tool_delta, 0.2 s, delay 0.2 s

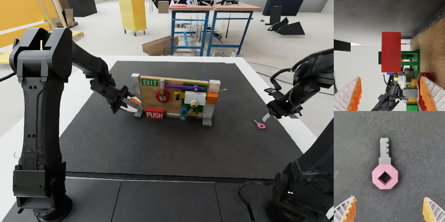R 432 418 450, -4 96 27, 95 -5 32, 55. L -131 395 500, 87 47 -17, 19 1 98, 46. Camera 487, 0 65 76, 100 0 0

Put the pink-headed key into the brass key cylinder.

R500497502503501500499 L500500500500500500501
